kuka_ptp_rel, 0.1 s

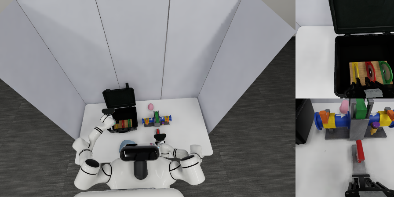R joints 22 109 -158 -79 -6 55 86, 319 -143 17, 50 4 -86, 7 -100 0, 29. L joints -42 -98 111 74 147 74 -220, 455 242 149, 37 4 -93, 10 -100 0, 19. Camera -125 -44 1376, 56 -1 -83, -4 -100 -2

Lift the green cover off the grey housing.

R: PTP_REL {A1 0.03, A2 -0.70, A3 0.12, A4 -2.26, A5 0.46, A6 1.60, A7 -0.35}
R: GRIP(29.8)
L: GRIP(19.8)
